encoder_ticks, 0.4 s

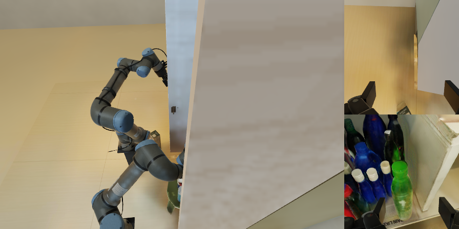R joints 120 -38 89 -180 -122 34, 695 72 456, 73 -20 -66, -27 -96 -1, 70. L joints -24 -67 -102 -89 63 61, 377 548 864, 48 -2 -87, 2 -100 4, 87. Camera 293 -528 1739, 6 66 -75, 100 -9 0
3414,1612,3064,3,656,2431,70,1775,1291,883,1031,2766,2739,87

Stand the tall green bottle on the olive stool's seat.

3391,1682,2953,15,669,2390,70,1775,1291,883,1031,2766,2739,87
